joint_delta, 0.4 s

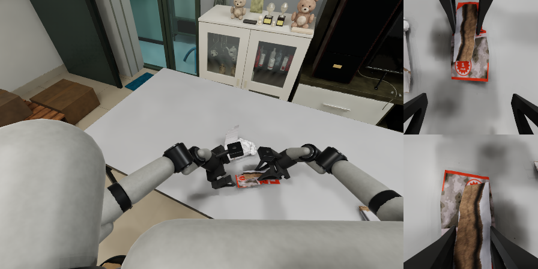R joints -4 40 -18 -90 -12 -9 -73, 452 -149 31, -8 66 -75, 99 11 0, 34. L joints -8 34 -42 -112 -9 32 -47, 431 -34 73, 8 -66 -74, -99 -12 0, 89. Torso joints 680. Base. Camera 59 56 667, 68 1 -73, 1 -100 0

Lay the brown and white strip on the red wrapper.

R499499497501499497500489 B500500500
